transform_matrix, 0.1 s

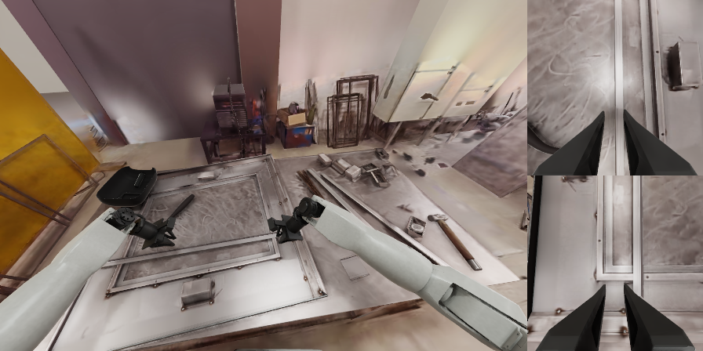R 490 2 90, -10 48 -87, 98 19 0, 28. L 477 445 94, 7 -47 -88, -99 -16 0, 28. Base. Camera 156 60 750, 74 1 -67, 1 -100 -1
right matrix: -0.166 0.981 -0.096 0.490 0.854 0.192 0.483 0.002 0.493 -0.002 -0.870 0.090; gripper: 0.028
left matrix: 0.145 -0.987 0.072 0.477 -0.869 -0.162 -0.467 0.445 0.473 0.005 -0.881 0.094; gripper: 0.028
base: 0.000 0.000 0.000

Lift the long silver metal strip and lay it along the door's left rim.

right matrix: -0.172 0.980 -0.096 0.499 0.857 0.197 0.477 0.029 0.486 0.000 -0.874 0.091
